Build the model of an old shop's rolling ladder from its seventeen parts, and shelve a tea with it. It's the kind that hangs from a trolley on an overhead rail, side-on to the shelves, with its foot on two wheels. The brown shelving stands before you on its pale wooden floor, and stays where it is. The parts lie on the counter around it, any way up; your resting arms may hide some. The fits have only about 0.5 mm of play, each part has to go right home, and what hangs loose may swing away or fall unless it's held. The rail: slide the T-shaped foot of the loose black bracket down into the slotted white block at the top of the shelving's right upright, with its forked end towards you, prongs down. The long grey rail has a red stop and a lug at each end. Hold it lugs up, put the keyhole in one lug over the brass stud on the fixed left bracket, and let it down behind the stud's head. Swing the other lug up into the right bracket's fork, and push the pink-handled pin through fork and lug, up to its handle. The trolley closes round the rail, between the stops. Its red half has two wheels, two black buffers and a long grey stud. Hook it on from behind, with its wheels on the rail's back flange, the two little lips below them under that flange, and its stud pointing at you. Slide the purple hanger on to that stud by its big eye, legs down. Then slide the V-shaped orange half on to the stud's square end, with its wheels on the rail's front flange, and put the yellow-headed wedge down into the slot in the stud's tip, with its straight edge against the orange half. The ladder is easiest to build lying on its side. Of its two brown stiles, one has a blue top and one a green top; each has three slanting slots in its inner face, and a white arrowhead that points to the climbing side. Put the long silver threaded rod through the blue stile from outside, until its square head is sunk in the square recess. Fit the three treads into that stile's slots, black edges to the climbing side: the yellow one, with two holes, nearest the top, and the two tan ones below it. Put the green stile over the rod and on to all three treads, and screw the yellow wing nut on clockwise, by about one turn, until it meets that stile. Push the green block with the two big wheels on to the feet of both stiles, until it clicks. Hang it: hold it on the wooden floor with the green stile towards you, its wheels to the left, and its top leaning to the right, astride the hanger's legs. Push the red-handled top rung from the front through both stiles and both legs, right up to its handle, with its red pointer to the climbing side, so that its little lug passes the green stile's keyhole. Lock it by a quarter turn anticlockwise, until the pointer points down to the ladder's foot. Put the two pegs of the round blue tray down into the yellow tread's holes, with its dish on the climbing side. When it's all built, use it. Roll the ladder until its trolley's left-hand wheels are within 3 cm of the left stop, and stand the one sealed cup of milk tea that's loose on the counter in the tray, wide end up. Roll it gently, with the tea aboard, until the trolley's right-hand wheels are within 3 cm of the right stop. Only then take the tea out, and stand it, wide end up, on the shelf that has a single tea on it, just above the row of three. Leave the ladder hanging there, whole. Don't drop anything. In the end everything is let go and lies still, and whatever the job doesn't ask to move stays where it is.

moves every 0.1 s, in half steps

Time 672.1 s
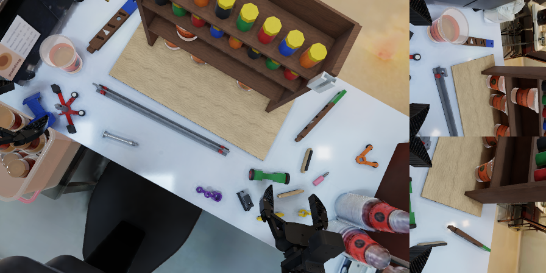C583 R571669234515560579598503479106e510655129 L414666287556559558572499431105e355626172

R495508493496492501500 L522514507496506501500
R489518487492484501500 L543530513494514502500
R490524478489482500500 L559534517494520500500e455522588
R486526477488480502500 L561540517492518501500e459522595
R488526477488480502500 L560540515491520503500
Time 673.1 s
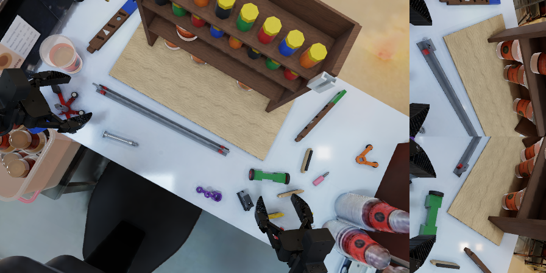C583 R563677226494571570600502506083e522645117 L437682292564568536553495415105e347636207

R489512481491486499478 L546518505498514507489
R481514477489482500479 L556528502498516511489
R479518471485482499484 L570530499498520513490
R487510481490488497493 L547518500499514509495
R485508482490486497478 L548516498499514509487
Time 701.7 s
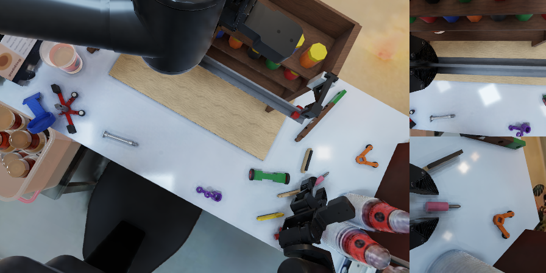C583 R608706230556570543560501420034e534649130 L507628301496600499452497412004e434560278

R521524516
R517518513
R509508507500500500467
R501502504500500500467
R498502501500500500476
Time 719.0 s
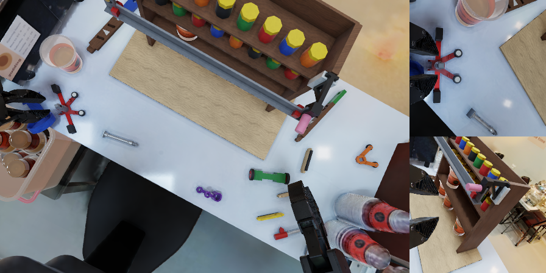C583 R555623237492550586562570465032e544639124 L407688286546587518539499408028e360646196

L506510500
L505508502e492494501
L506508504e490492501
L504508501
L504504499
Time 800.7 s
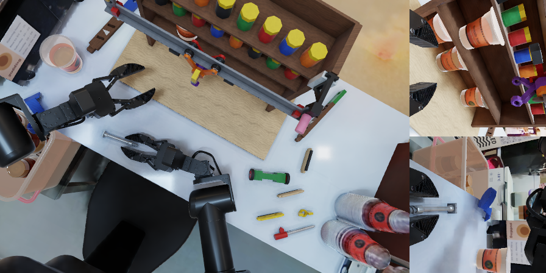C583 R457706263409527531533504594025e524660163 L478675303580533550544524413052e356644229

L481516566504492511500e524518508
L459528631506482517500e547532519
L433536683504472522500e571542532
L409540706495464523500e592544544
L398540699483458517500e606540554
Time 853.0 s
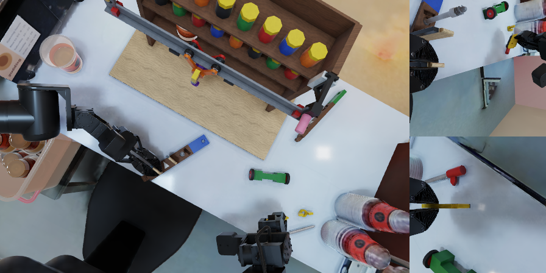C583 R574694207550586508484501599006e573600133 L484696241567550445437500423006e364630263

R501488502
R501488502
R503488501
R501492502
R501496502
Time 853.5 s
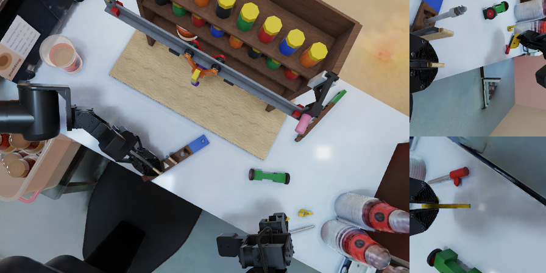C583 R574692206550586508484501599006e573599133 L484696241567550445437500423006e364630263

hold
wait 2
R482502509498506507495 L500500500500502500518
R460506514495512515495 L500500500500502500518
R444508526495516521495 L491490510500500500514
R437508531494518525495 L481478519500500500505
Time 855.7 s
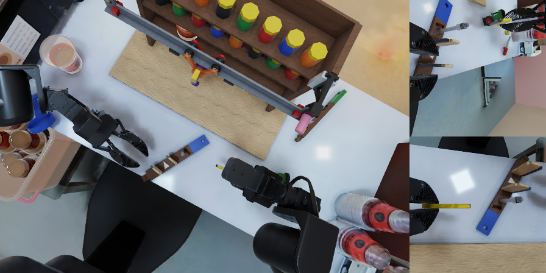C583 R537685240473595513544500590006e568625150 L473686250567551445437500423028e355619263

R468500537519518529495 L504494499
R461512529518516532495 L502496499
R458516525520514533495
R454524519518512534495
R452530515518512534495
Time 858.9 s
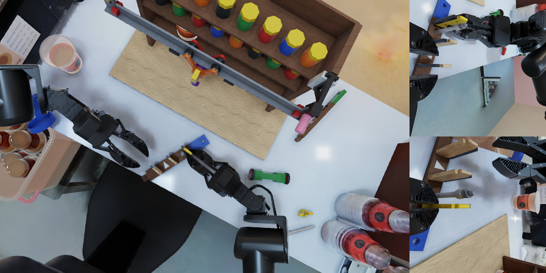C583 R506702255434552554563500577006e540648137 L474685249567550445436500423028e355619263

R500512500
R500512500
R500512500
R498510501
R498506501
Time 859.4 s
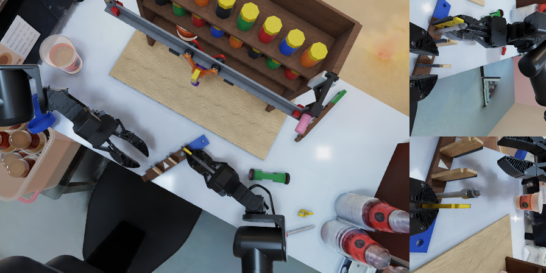C583 R506705255433551554563500577006e540649137 L474685249567550445436500423028e355619263

hold
hold
hold
R500502500500502500514
R500502500500502500510
R499502498498500501508
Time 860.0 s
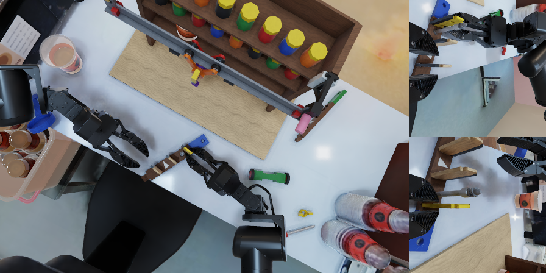C583 R506705256434551555564500577013e540649137 L474685249567550445436500423028e355619263

R499502496
R499502496
R499502496
R499502496
R514492485
R527480474
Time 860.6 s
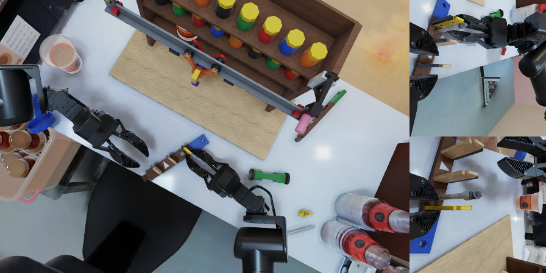C583 R508704253433551554564502577015e540648136 L474685249567550445436500423028e355619263

R541470471
R541468471
R550474493504512499500
R560480515506526498500
R566482524506532498500
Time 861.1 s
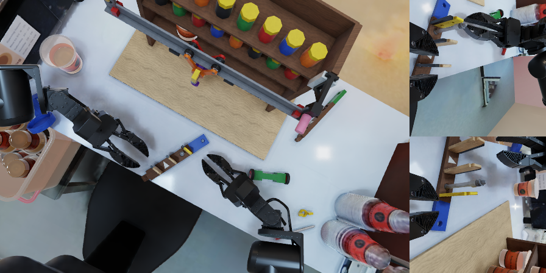C583 R520699251441551562572500569015e542643129 L474685249567550445436500423028e355619263

R566480525506534498500
R545484518506524498500
R545484518506524498500
R559480524506534498500e486500486
R562476527506538498500e482502485
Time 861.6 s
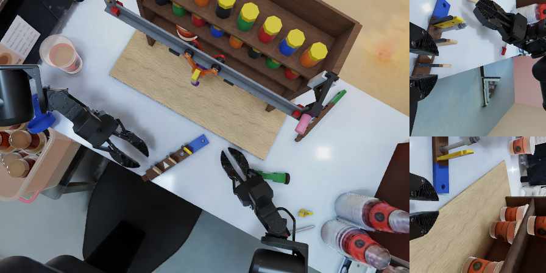C583 R535695257462550578589496546015e537644126 L474685249567550445436500423028e355619263

R557478522506536498500
R548476521506536500506
R541476521504538501506
R533474520505538502507
R526472519506538504500
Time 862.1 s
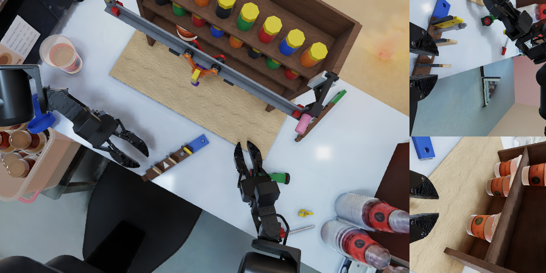C583 R546691262491547588599495513021e527648125 L474685249567550445436500423028e355619263

R524478513502538506505
R521478512502536506500
R526480512502536506500
R529486511503538508500
R540492511504538505505
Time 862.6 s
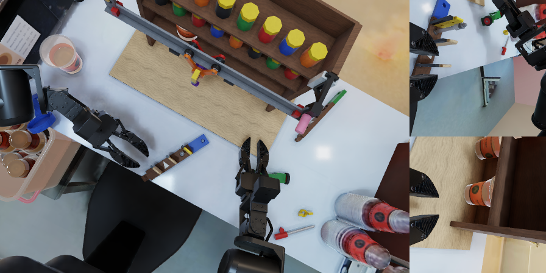C583 R553689263516548586598500482025e515654129 L474685249567550445436500423028e355619263

R549500508501538504505e482516528
R563508505501536502505e503512527
R569514503500530500500
R552510503501522502500
R555510500501522502500
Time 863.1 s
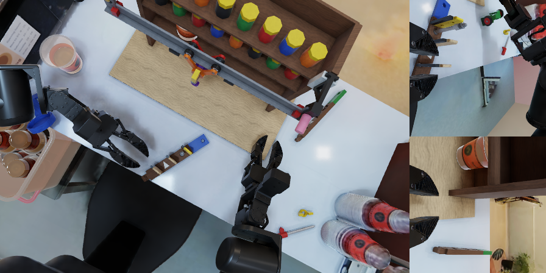C583 R566692264539549578589502455030e511658136 L474685249567550445436500423028e355619263

R569516497500526500500e523506524
R571518498498526501500e535504522
R570518499497524499500
R564514501500522500500
R557512499500520500500e525502523
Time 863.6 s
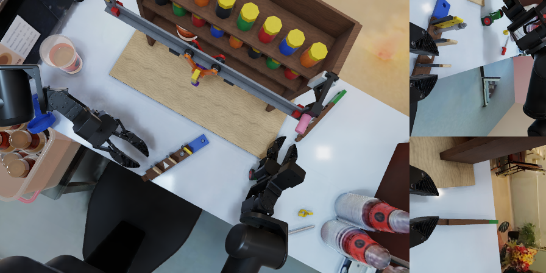C583 R584698262555551566576502435030e514659143 L474685249567550445436500423028e355619263

R551508499501518497500e534498513
R530504502501508497500
R516506509
R519504512
R521504512500502500500e531494510
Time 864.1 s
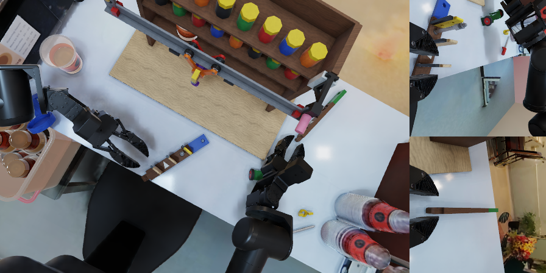C583 R590701264559551563572502431030e519659146 L474685249567550445436500423028e355619263

R519504510e534494505
R516502509
R512502509
R512500509502502499500
R513500508
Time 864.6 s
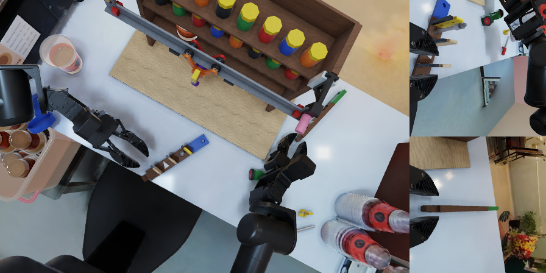C583 R593703265559551562572501430030e523659148 L474685249567550445436500423028e355619263

R512502509e522494503
R508498506e523494500
R507496502
R503496501
R504496501
R504494501
R504494501
R504494501
R504494501
R504494501
R504494501
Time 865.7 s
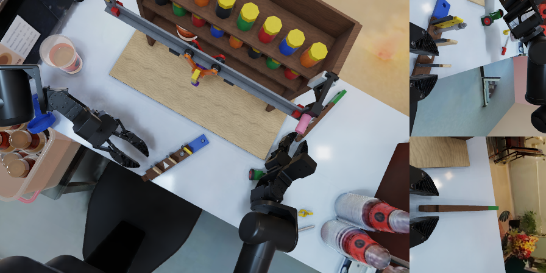C583 R594703266560551562572502430030e526658148 L474685249567550445436500423028e355619263

R503496501
hold
hold
hold
R513508508499502498500
R525516517
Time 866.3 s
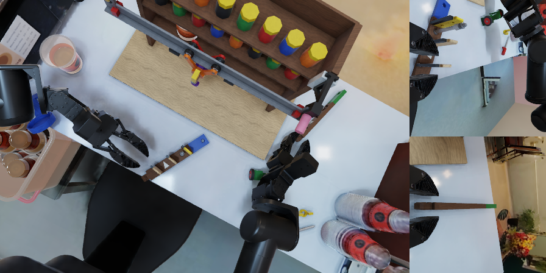C583 R595703267561550562571501430030e526658149 L474685249567550445436500423028e355619263

R523524524
R521524524
R516520522
R512516517
R503508509500500500470e514496510
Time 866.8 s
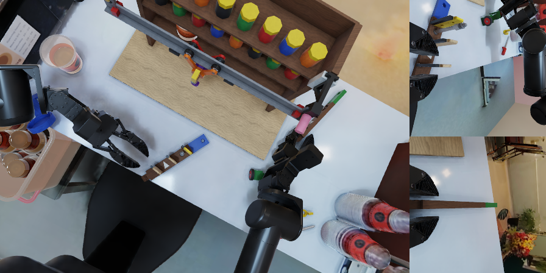C583 R601708272561550562571501429026e529658156 L474685249567550445436500423028e355619263

R498504505500500500470e511496502
R498504501497500499479
R498504501498500501489
R498504501500500500489
R497504499500500500489
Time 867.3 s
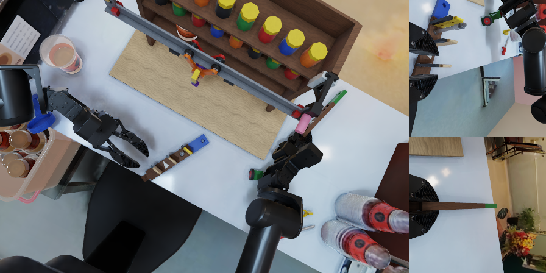C583 R601708272562550561570501429012e531657156 L474685249567550445436500423028e355619263

R497490499
R496474499
R500452500
R502442499
R502462499
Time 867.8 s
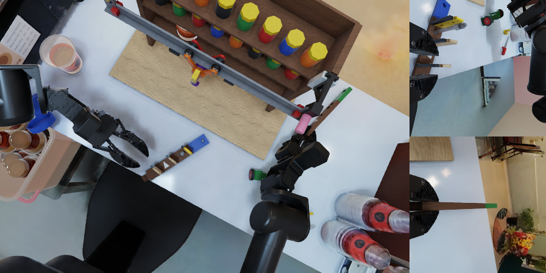C583 R601699272561550561570501429012e532657155 L474685249567550445436500423028e355619263

R502486499
R499504496
hold
hold
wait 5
R494496496495498493490 L509476488494496496500
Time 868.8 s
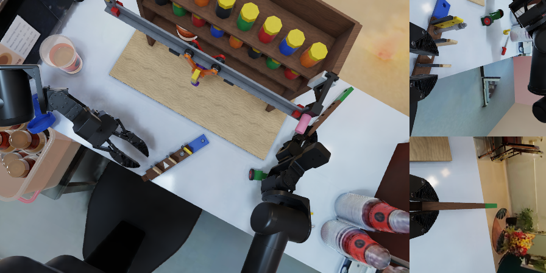C583 R601698272562550561570499429012e532657154 L474684249567549445437500422028e355619263

R487492492490498484490 L516454479489492493500
R477492489487496481490 L520442472486492490500
R473494490487496481490 L521438469487490488500
R476492487487496481490 L521438469487490488500
R470492487485496482490 L520438467485490486500
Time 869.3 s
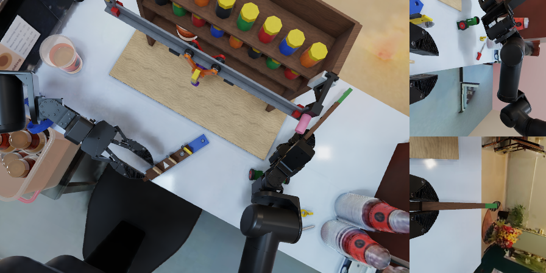C583 R598695269568545557570482431012e532656151 L479671243576537446443497418028e352616262

R472490487484496480490 L523438469485490486500
R470490487486494479490 L520438467485490486500
R480496492492496488490 L512462481490494491500
R474496488491496486490 L514464480487492492500
R469488477488496479490 L524448477481486488500
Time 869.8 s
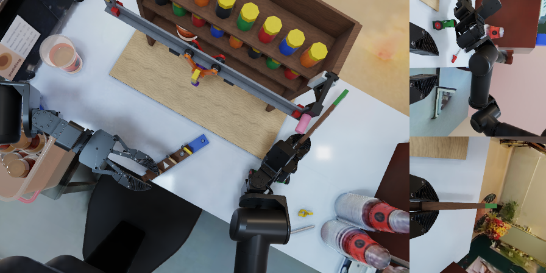C583 R592691264575538554566461436012e533655148 L485656237585520451452491413028e351616261

R466492480487496481490 L520450474483490489500
R457490473486496477490 L521460476480488490500
R449480463486494471490 L530458477473484488500
R458494477490494484490 L519476481481490494500
R461494473490494484490 L516488490482492498500
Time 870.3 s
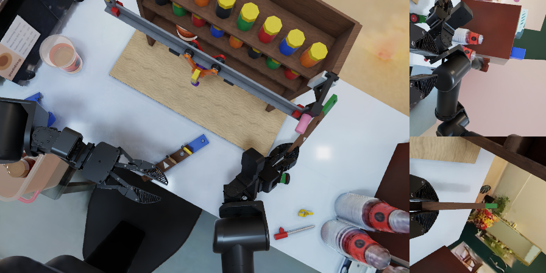C583 R583687257580528553558442443012e533654141 L491647233591505459461479411028e351620259

R454482461489494474490 L523490494476488498500
R455494467491492482490 L521494493478490499500
R454496465493492481490 L520502495479490501500
R454488453493492475490 L524508502475488502500e510536480
R452498460491492482490 L521508499477490502500e510534480
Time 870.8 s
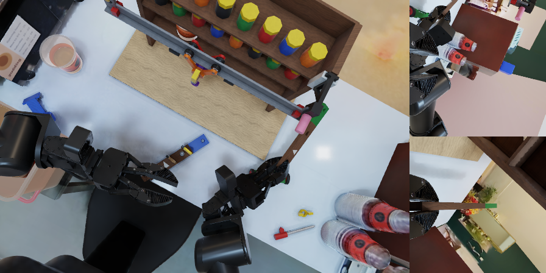C583 R573683247581514556547427450012e534650133 L497646232595498468470461413028e354627256

R457500456493490479490 L523514505479488505500
R455494450495488474490 L530520506475488509500
R458504453495490480490 L526518501479492507500
R460504453495490480490 L529520505480492509500
R459502444495490474490 L537526508477490512500
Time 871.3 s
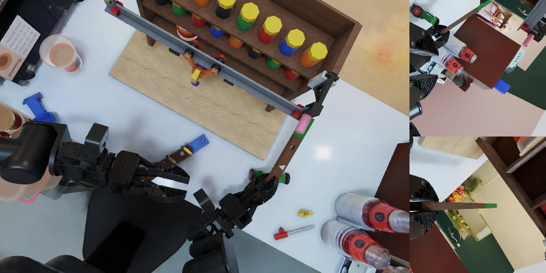C583 R565680237579500562536418455012e536645125 L503650234597499477480445419028e358633254

R463510449493490481490 L534522505482492509500
R479512476495494493490 L542524506481492513500
R494504494 L556534508475492519500
L539518503484496510500
Re485504493 L541518507487494511500
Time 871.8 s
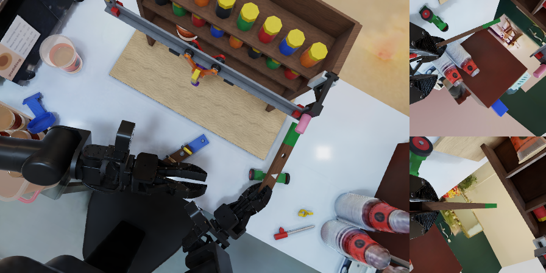C583 R560681231576495565531415458012e537642122 L514656236598507483493429430028e367641253

Re483504493 L556530510481492519500
R501504496 L549518506486496514500
L549518508486496515500
L558530509484494521500e565532492
L555520506486496514500e560530489
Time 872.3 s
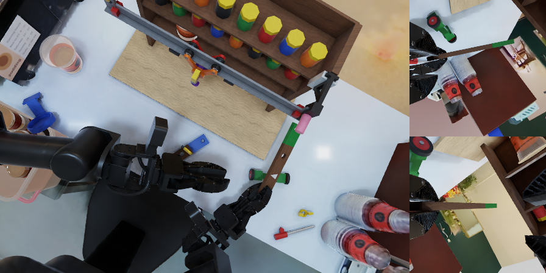C583 R560681231575495565531414458012e535642121 L529664238597522487511419443028e383649253

L554522509484494514500
L561528510483494519500
L558522507486496515500
Re488504496 L551520507488494515500
Re486504496 L546520505488496513500
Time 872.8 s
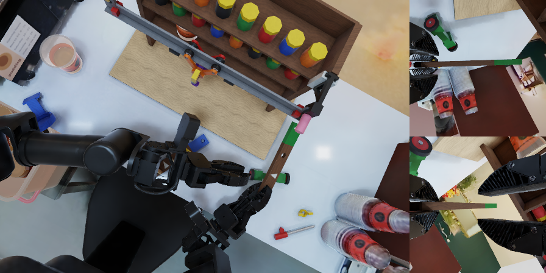C583 R560681231575495566531414458012e534642120 L543670239593534488526414455028e398653252

L541516502491498510500
L530514506494496508500
L525510500
L520508497
L518508498
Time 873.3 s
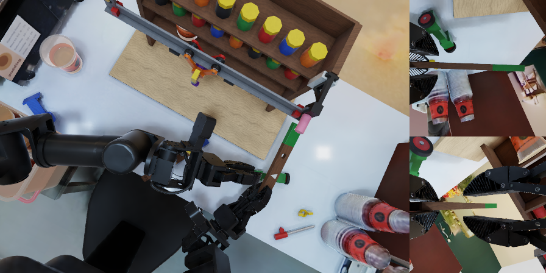C583 R560681231576495565531414458012e533643120 L550673240592538488530414459028e407654251

L516506498
L512506498
L509504497
L509504497
L510504499
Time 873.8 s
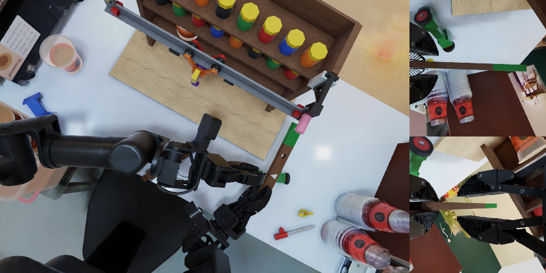C583 R560681231576495565531414458012e533643120 L552674239592538488530414459028e409654251

L510504499e508492512
L506502500e505492515
hold
hold
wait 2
L516508498
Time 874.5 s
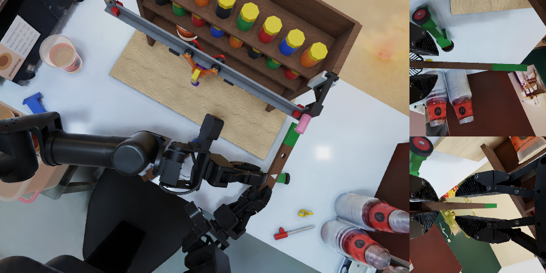C583 R560681231576495565531414458012e533643120 L554675239592538488530414459028e410653252

L529512498500502500500
L525508498
L519508500
L518508496
L517506494e519490510
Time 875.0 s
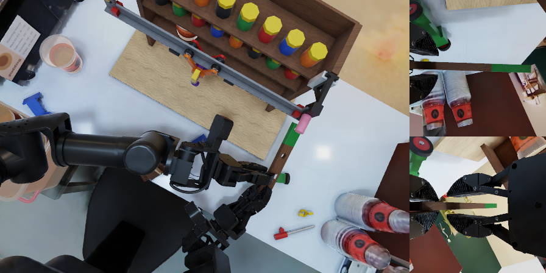C583 R560681231576495565531414458012e533643120 L560677239592538487530414459028e416652252

L516506497e517488513
L512504498
L509502497
L509502497
L509504497
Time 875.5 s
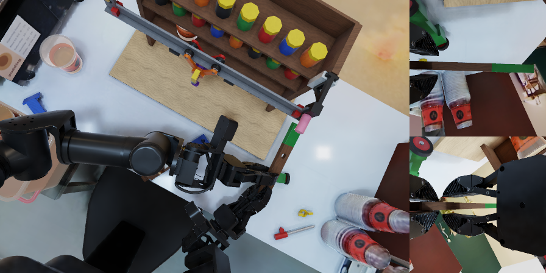C583 R560681231576495565531414458012e533643120 L562678239592538487530414459028e419650254

L509504497
L508502497e510490511
L506500498500500500472e507490513
L502500499503500501472
L500500500501500502482
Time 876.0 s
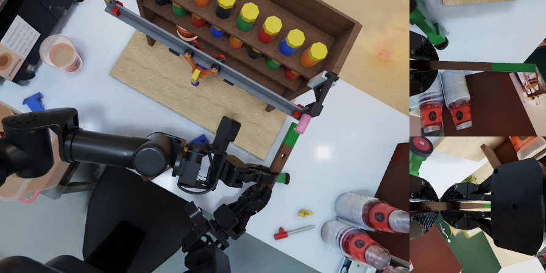C583 R560681231575495565531414458012e533643120 L564679238592538488530414459012e421649255

L500500500500500500489
L500500500500500500489
L500500500500500500489
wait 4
R500500500500500500514
R500500500500500500513
R500500500500500500511
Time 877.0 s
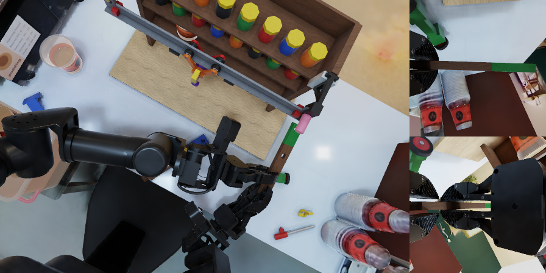C583 R560681231576495565531414458021e533642120 L563679238592538488530414459012e421649255

hold
hold
hold
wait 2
R495508480
R490516461
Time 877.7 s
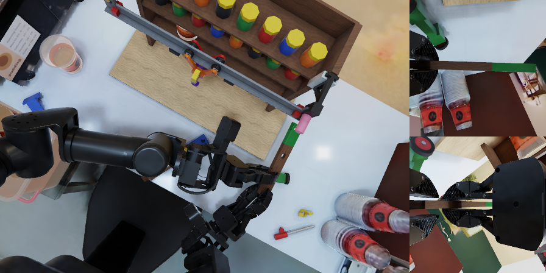C583 R559681229576494565530415457024e533642119 L563679238592538488530414459012e420649255

R488526449
R488526447
R516526456491504505500 L477486506496496501490
R545526465487510511500e496480476 L454472514491490505490e457500515
R562512478485512512500e498482482 L445462517487486507490e445502513
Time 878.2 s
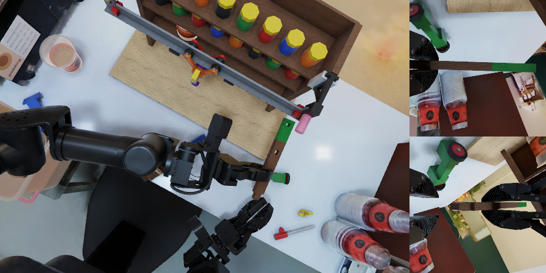C583 R563688218578503562533414462024e533637113 L557676241591541491535414464012e415650256

R567512480484514514500 L443458512489486504490
R567506487486514514500 L441456512487486505490
R544502493492508507500 L462472507491490503490
R541502496492506507500 L465470508492490501490
R550512493486508514500 L448468510489486506490
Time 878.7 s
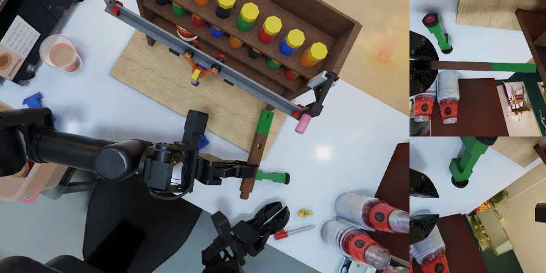C583 R577692215583520553540413470024e535634112 L545668244589545498543413476012e404651256

R562502495486510514500 L439460513486484507490
R542498498493506509500 L462470505490490501490
R537496504493502511500 L460472501488492502490
R542506506487500517500 L447468500483492506490
R554496509486500515500 L441458500482492504490
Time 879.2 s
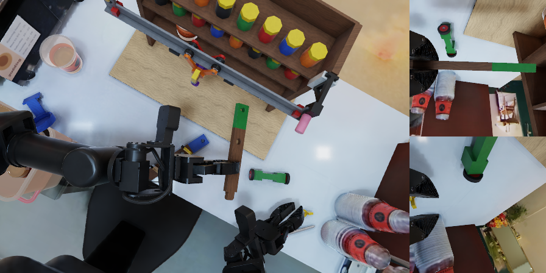C583 R587694214581535547550416477024e540632113 L533661245587549500549413490012e395652254

R537492508493500509500 L462472501488494502490e474504486
R537492515491496516500 L465476485485508499490e467494497
R543504521485492529500 L455474469476522498490
R558484533486490526500 L459480474479528495490
R552484535486488526500 L470490476484530491490
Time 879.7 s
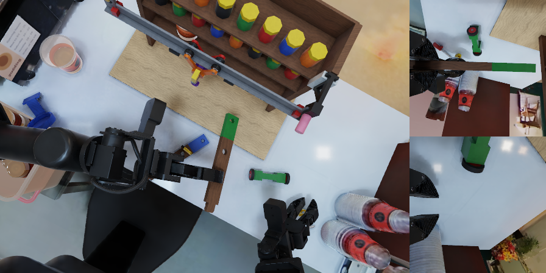C583 R597696218566560545570429493024e552624117 L521654238586545478546411499012e385648256

R547484537484488527500 L474506481486530490490
R545484537484488527500 L476512485487530488490
R542480542486488526500 L472520493488530485490
R541484543484488527500 L468524499490530484490
R529486528490494514500 L457534509491528482490
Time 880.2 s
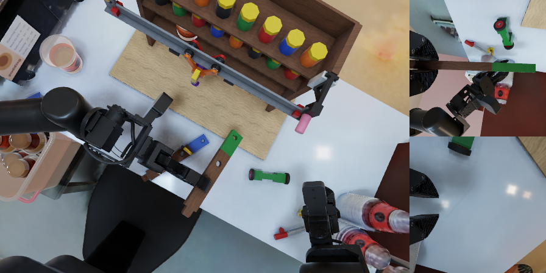C583 R606694227543581540586450510024e566613128 L513657234581528448532405497012e381642262

R519486512 L450538514493528479490
L445548524493524481490
L447544529495520480490
L460532525497514484490
L461528527495512485490
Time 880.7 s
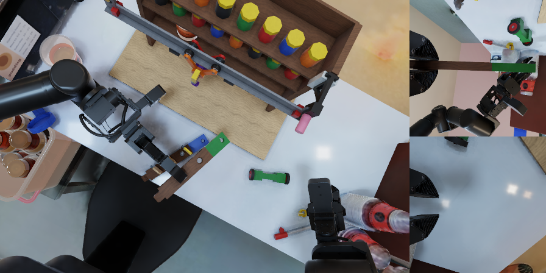C583 R607693228543581540586450511024e568612130 L501666238573513433515401497012e384641265

L454530527494516483490
L458532530495514487490
L479512520497506491490
L486514514499504492490
L481518511499508492490
